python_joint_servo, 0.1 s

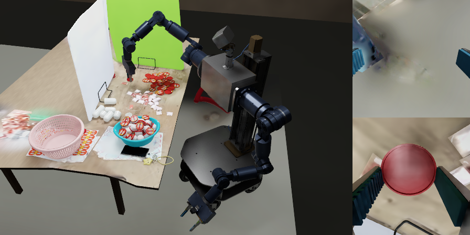R joints 39 43 100 76 131 -54 -1, 453 -662 78, 2 -5 -100, 3 100 -5, 48. L joints -77 -91 105 -102 20 45 -22, 567 424 -198, 73 2 -69, 2 -100 -1, 92. Torso joints 416. Base. Head -52 41. Camera 1003 1107 1266, -36 -67 -66, -88 47 0
right.servo_j([0.672, 0.747, 1.738, 1.325, 2.290, -0.940, -0.017])
right.gripper.move(0.048)
left.servo_j([-1.346, -1.580, 1.837, -1.778, 0.354, 0.791, -0.390])
left.gripper.move(0.092)
torso.move(0.416)
base.move(0.000, 0.000, 0.000)
head.move(-0.899, 0.720)

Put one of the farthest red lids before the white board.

right.servo_j([0.494, 0.791, 1.909, 1.142, 2.286, -1.002, 0.170])
right.gripper.move(0.037)
head.move(-0.898, 0.719)
